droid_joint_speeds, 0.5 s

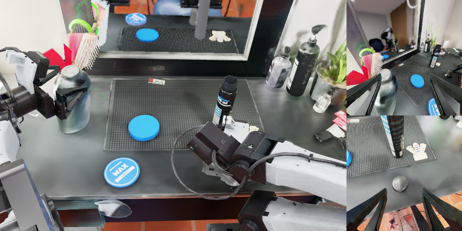R joints 51 42 24 -52 38 56, 171 -181 81, 65 -17 -74, -21 -98 4, 71. L joints 28 53 28 8 71 17, 281 198 241, 72 -69 -10, -69 -72 -2, 98. Camera -253 4 699, 68 -7 -73, -5 -100 5

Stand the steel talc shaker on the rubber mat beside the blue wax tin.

[0.03, -0.02, 0.07, -0.09, 0.00, 0.04, 0.28, 0.53, 0.69, -0.34, 0.84, 0.24, 0.29, 0.00]
